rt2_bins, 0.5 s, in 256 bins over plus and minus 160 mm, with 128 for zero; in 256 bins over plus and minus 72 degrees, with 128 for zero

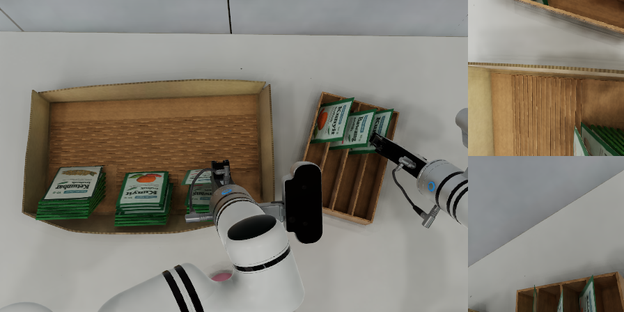R 501 -215 74, 56 30 -77, -24 -83 -50, 17. L 431 50 97, 38 20 -90, -92 -5 -39, 1. Camera 306 -3 863, 21 3 -98, 2 -100 -3

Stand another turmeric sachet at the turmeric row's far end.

0 129 129 126 128 128 128 255 128 128 126 127 129 128 228
